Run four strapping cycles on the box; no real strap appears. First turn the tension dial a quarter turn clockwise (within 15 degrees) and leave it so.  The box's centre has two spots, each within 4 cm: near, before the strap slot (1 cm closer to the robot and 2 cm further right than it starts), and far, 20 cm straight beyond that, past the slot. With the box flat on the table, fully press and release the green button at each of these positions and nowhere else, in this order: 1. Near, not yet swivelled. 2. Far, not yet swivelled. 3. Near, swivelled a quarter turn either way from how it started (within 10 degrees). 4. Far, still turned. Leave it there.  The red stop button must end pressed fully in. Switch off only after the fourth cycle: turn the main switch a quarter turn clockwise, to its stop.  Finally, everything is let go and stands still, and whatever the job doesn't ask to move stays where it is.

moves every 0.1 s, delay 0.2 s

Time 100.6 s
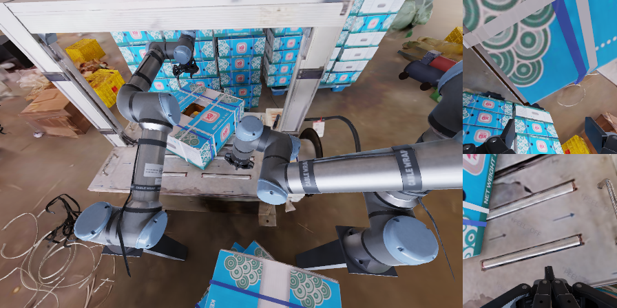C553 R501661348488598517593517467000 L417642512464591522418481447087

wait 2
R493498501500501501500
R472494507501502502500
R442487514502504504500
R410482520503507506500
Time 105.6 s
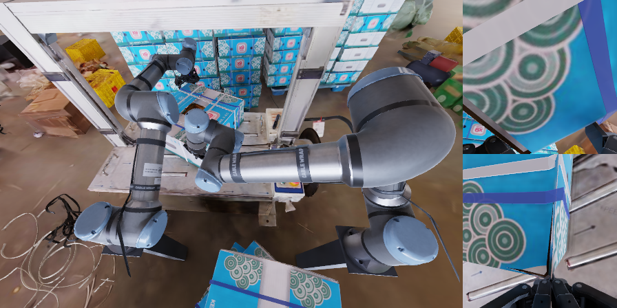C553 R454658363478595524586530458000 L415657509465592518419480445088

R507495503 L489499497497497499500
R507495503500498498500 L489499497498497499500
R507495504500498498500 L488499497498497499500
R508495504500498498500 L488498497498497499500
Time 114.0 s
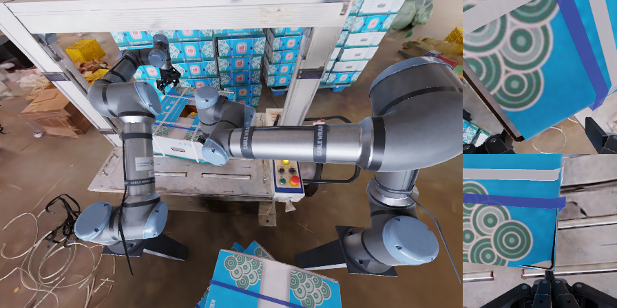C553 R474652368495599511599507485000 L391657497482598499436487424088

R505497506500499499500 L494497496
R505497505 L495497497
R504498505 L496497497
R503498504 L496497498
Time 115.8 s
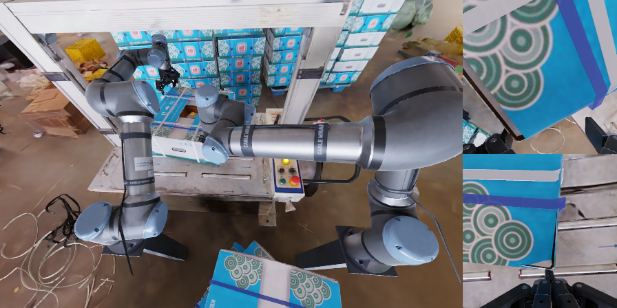C553 R475652369496599511599506486000 L390656496482598498438487423088

R492515497 L505508500
R491519499 L507510498
R493518500 L507510498
R494514502 L505506498
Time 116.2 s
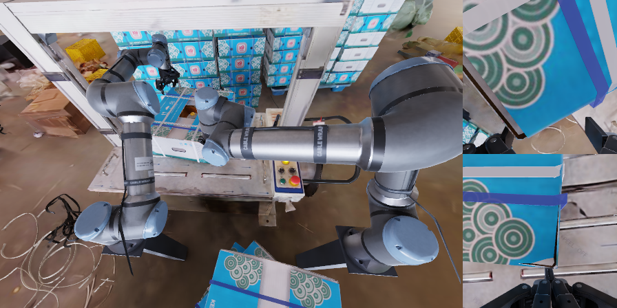C553 R474654368495599512599507485000 L390657496482598499437487423087

R496511504 L503502499
R498507504 L501499499
R500503504500499499500 L499498499
R502501504 L498497499
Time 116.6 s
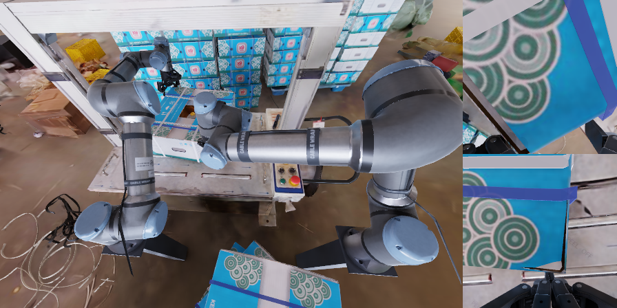C553 R473657368495599512599507485000 L391660496482598498437487423087

R503499504 L497496499
R504499503 L496496498500499500500
R505498503500499499500 L495496498
R505498503499498498500 L494496497
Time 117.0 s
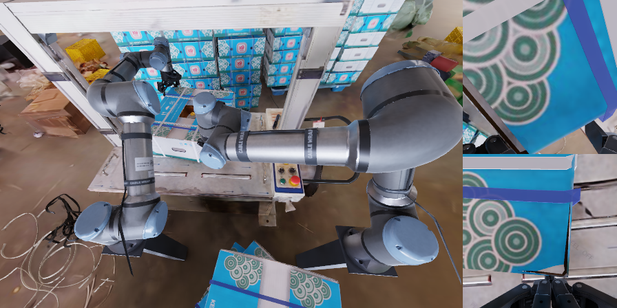C553 R473658369496599512599506486000 L391660495482598498437487423087

R505497503 L493496497500498500500
R506497504 L492495496
R506497504500499498500 L492495496
R506497504500499498500 L491495496500497501500
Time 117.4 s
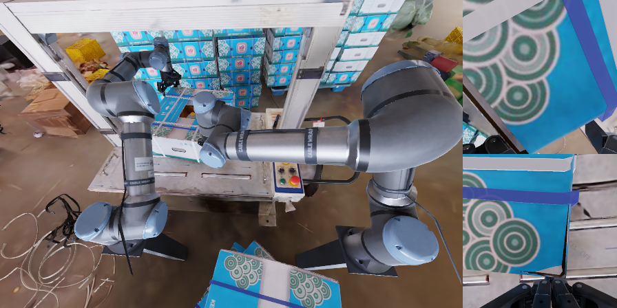C553 R474657369497599511599504487000 L391659495482598498437487423088

R507497505500498497500 L491495496
R507497505500498497500 L491495495500497501500
R507497506500498497500 L491496495
R507498506500498498500 L491496495500497500500
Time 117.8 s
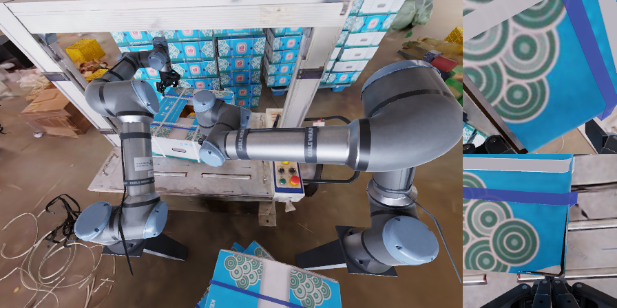C553 R475657369499599511599503488000 L390659494482598498439487422088

R507498506500498498500 L491496495
R508499506 L491496494500497500500
R508498506500498498500 L490496494500497500500
R509498507500498497500 L490496493500497500500
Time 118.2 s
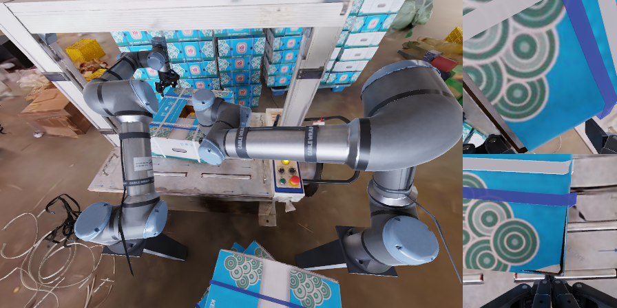C553 R476656370500599510600501490000 L388659493482598498440487421088

R509497507500498497500 L490496493500497500500
R509497507500497497500 L490496493500497500500
R509497507500497498500 L490496493500497500500
R510498507500497498500 L490496493500496500500
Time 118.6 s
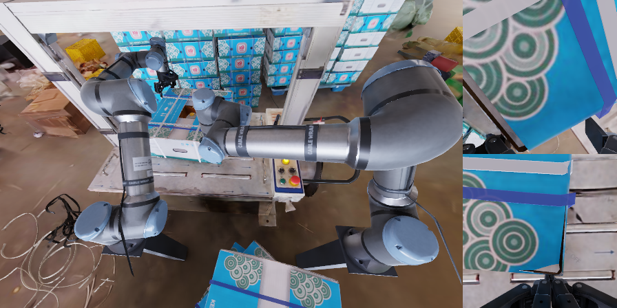C553 R477656370502599510600499492000 L386659492482598497442487420088

R510498508500497498500 L489495492500496501500
R511497508500497498500 L489496492500496501500
R511497508500497497500 L489496492500496501500
R511496508500497497500 L489496491500496500500
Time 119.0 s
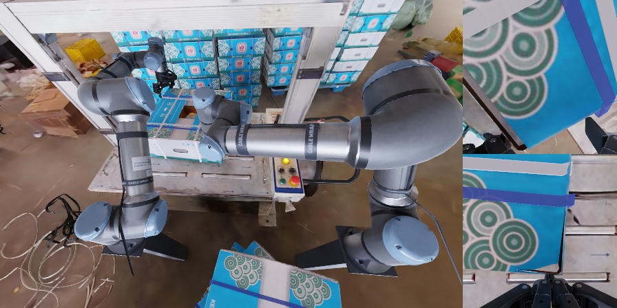C553 R479656371503599510600497495000 L385658491482598497444487418088

R510496509501497497500 L489496491500496500500
R511496509501497498500 L488496491500496500500
R511496509501497498500 L488496490500496500500
R511495509501497498500 L489496490500496500500
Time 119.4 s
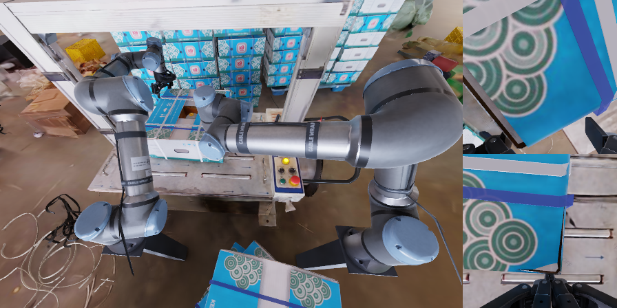C553 R480655372505599509600495498000 L383658489482598496446487417088

R511495509500497498500 L489495490500496500500
R511496509500496498500 L489496490500496501500
R511496509500496498500 L490496490500496501500
R500500500500500500500 L500500500500500500500
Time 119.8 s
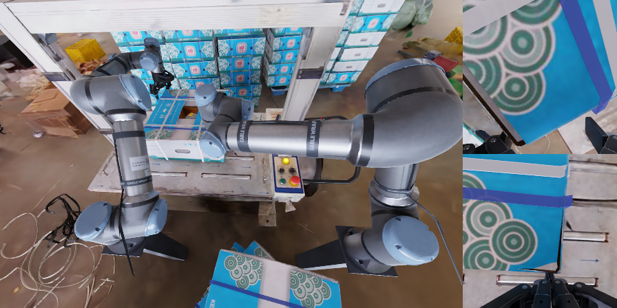C553 R483654373507599510600493501000 L381658487483598496449488415088

R500500500 L500500500
L505501505
L504501505
L504501505
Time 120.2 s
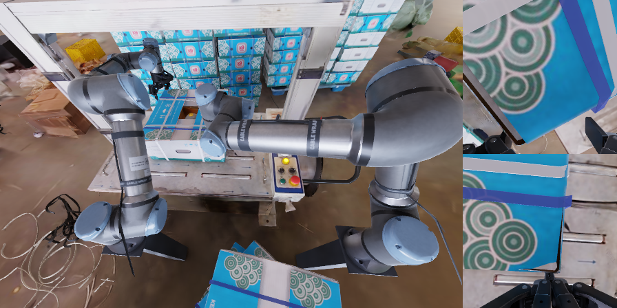C553 R483654374507599510600492502000 L380657486482598496450487414087

L503501503
L502500502
hold
hold
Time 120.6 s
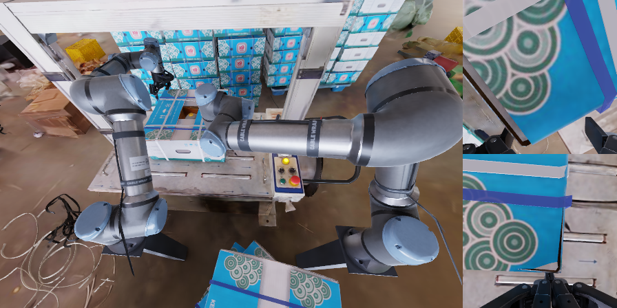C553 R483654374507599510600493501000 L381658487483598496449487415087

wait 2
R500499499 L501503498
R500499498500500499500 L502505496
R497505498 L501505496
R494510499 L501503497
R490515501 L500500498
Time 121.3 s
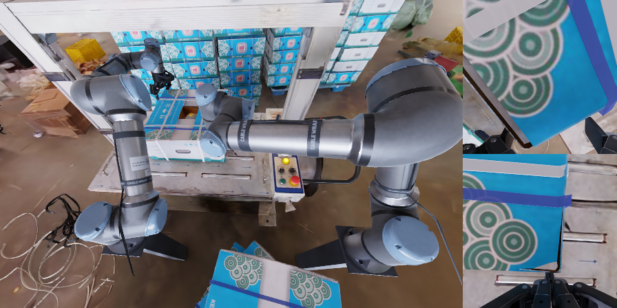C553 R483654373507599510600493501000 L381659487483598496449487415087

R492514502 L499498498
R495510503 L498498498501499501500
R498505503 L498497498
R500502503500499499500 L497497498
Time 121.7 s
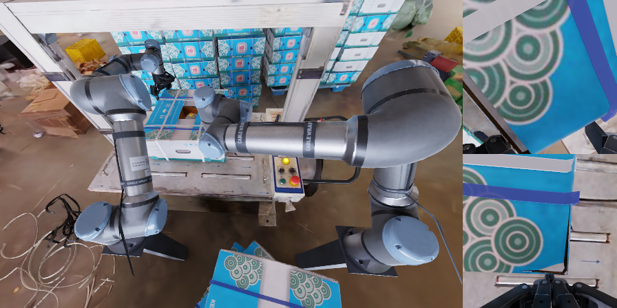C553 R481657373508599510600492501000 L381660487483598496449487415087

R502500503 L496496497500498500500
R503500504 L496496497
R503499504500498498500 L495496497
R504499504 L495496496
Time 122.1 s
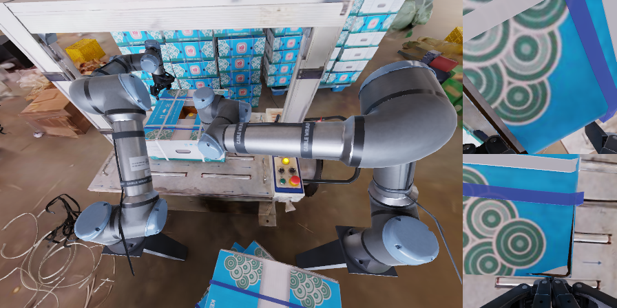C553 R481657374508599510600492501000 L381660486482598496450487414087

R504499505 L493496495500498501500
R505498505 L492496495
R505498506501499499500 L492496494
R506498506 L492496494500498502500
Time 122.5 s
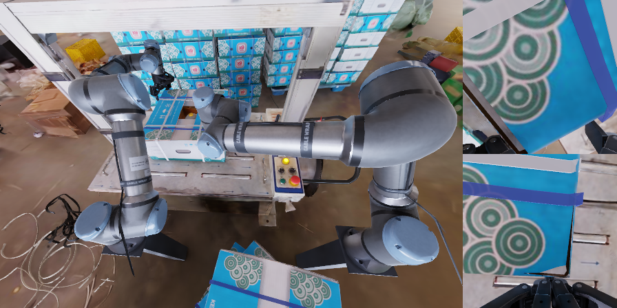C553 R482657374509599509600491503000 L381659486483598496451488414088

R506498507501498499500 L492496494500498502500
R506498507 L492496493500497502500
R507498507501498500500 L492496493500497502500
R507498507 L492496493500497502500
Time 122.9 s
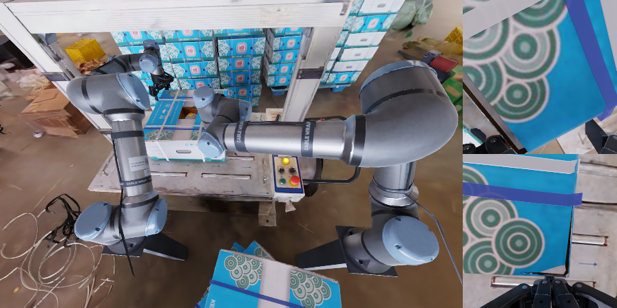C553 R483657374509599509599490504000 L380659485482598496452487413088

R507498507501498500500 L492496492500497503500
R507498508 L492496492500497503500
R507498508501497500500 L491496492500497503500
R507498508 L491496492500497503500
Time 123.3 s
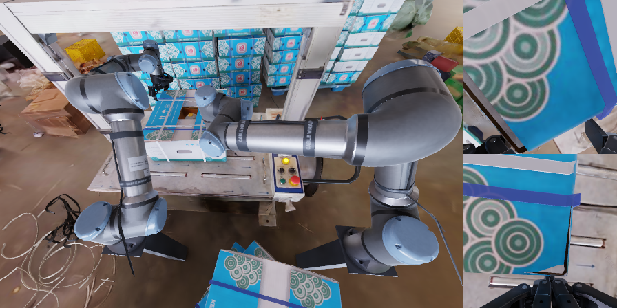C553 R484656375509599510599490506000 L378659484480598495454487412088

R507498508500497500500 L491496491499497503500
R508498508 L491496491499497503500
R508498509500497500500 L491496490499497503500
R508498509 L490496490499497502500
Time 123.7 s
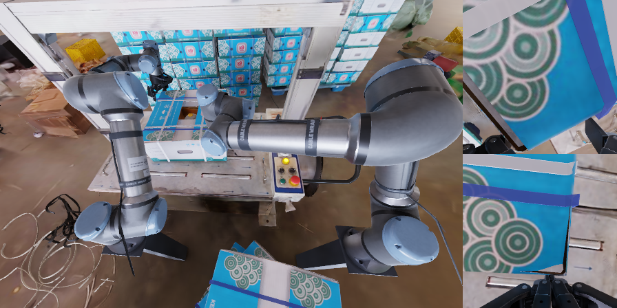C553 R485656376509599510599490509000 L377658482478597495457486411088

R508498509501497500500 L490496489500497502500
R509498509501497500500 L490496489500497502500
R500500500500500500500 L500500500500500500500
L500500500
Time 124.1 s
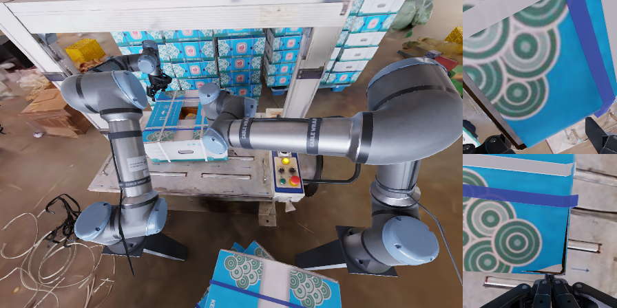C553 R486655377508599510599491510000 L375658481477597494459485410088

L504501505
L504501505
L504502504
L502501503
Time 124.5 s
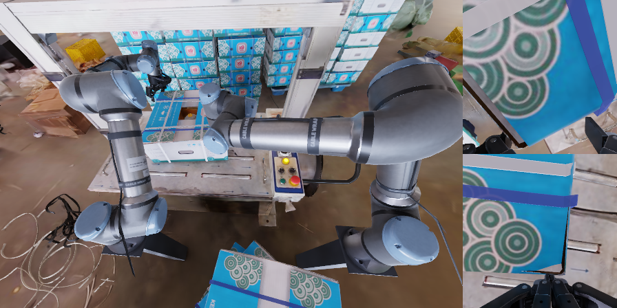C553 R487655377508599510599491511000 L375658481477597494459485410087

hold
hold
hold
hold
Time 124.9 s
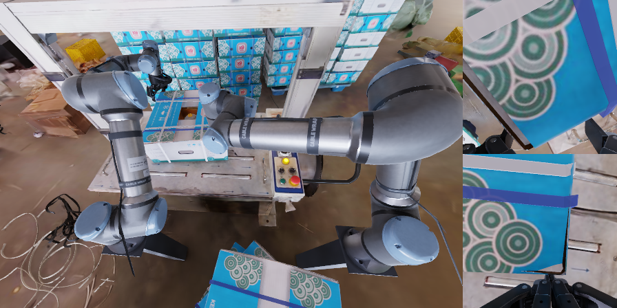C553 R486655377508599510599491510000 L376658481477597494459485410087

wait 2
R501500499 L501501498
R501500497501501500500 L502502496500501501500
R498505498 L502502496
R495510499 L501501496
R495509500 L500498498
R496508501 L499497498
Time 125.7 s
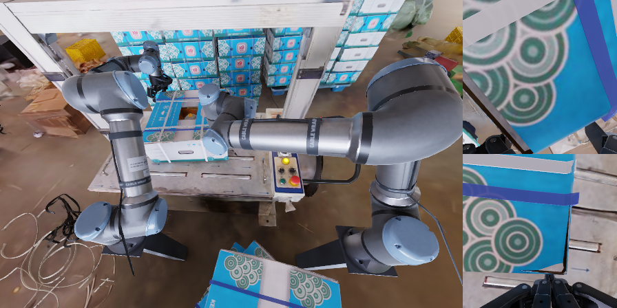C553 R486656376509599510599490510000 L376659481477597494458484411087

R499505502 L498497498
R501502502 L498497498
R502500503500499500500 L497497497500499500500
R503499503 L496497497
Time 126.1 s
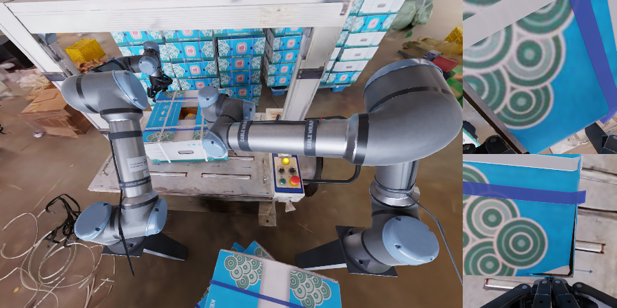C553 R485658376509599510599490510000 L376659480476597494458484411087

R503499504 L496496496
R504498504 L495496496500498501500
R504497505501499500500 L494496495
R505497505 L494496495
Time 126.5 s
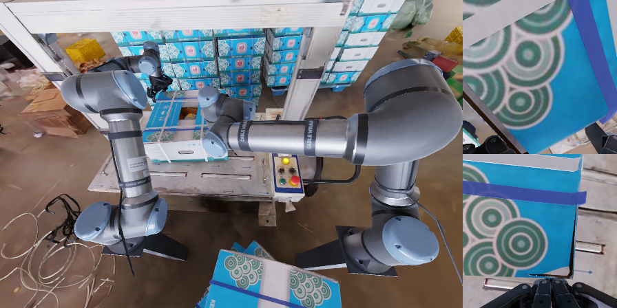C553 R485658377508599510599490511000 L376659480476597494458484411088

R506496506 L493496494500498502500
R506496506501499500500 L493496494500498502500
R506496506 L493496494500497502500
R506496506501498500500 L493496493500497502500
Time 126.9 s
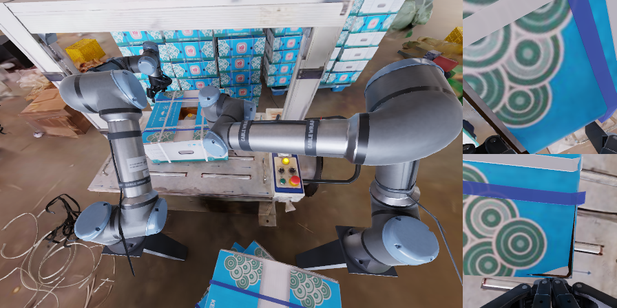C553 R486658377509599510599490512000 L375659479476597494459484410088

R506496507 L493496493500497502500
R506497507 L493496493499497503500
R506497507500498500500 L493496492499497503500
R506497507 L493496492499497503500
